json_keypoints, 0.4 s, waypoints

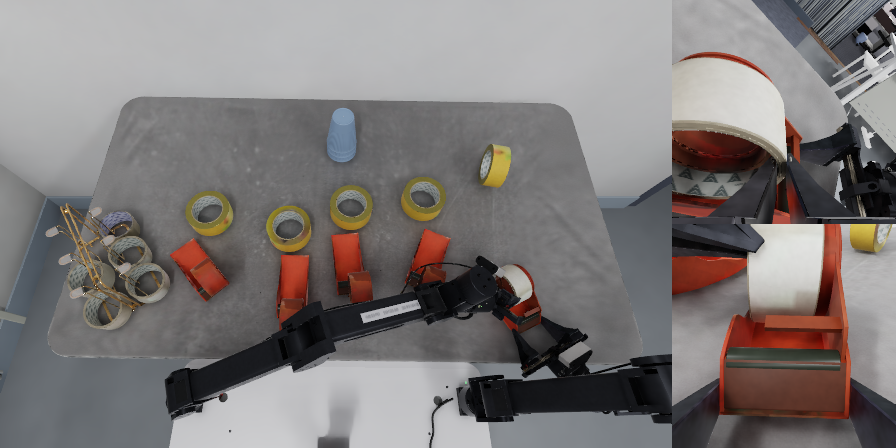R 156 -453 25, 85 45 -28, 46 -89 -2, 69. L 203 -401 88, 11 -91 -40, -69 -35 63, 5. Camera 0 1 907, 42 -1 -91, 1 -100 1
{"right": {"points": [54.2, -507.0, 57.8, 135.7, -413.7, 25.3, 176.8, -492.8, 23.8]}, "left": {"points": [190.2, -291.7, 136.1, 194.3, -405.5, 96.3, 211.5, -396.8, 80.7]}}

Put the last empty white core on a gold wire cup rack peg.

{"right": {"points": [54.3, -507.1, 57.5, 139.1, -420.4, 24.6, 173.3, -486.0, 23.4]}, "left": {"points": [166.3, -300.2, 169.9, 155.9, -419.7, 159.1, 162.4, -416.9, 140.4]}}
